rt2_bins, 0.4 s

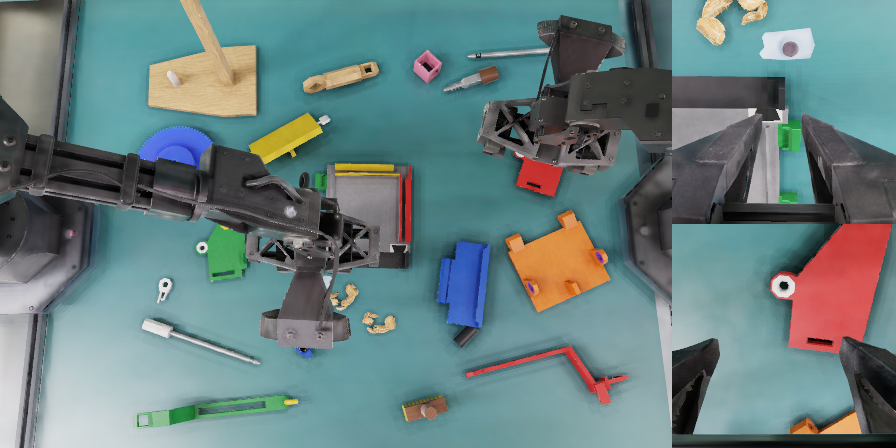R 102 -224 66, 14 -2 -99, -25 -97 -2, 68. L -29 49 53, 0 1 -100, 3 100 1, 20. Camera -156 -7 792, 22 4 -97, 0 -100 -5

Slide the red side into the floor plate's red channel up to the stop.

0 120 119 128 120 134 118 17 128 128 128 128 128 128 186
